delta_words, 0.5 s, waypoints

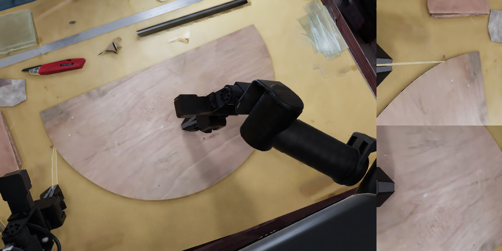R 0 800 210, -55 83 -10, -20 -2 98, 0. L -327 762 31, -14 84 52, 97 1 25, 3. Camera 822, 0 97 25, 100 0 0

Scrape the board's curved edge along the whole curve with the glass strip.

R right 6 down 10 near 4 tipnear 1 tipright 1 L right 65 down 5 near 52 tipnear 1 ccw 5 tipright 1 close 3
